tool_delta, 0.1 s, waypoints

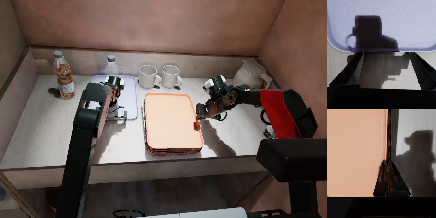R 240 629 592, -30 89 34, 95 28 10, 2. L -120 703 598, -5 93 35, 99 0 15, 89. Camera 719, 10 71 70, 99 -14 0

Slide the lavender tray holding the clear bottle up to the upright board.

R500500499500500500498 L505498499500503500501
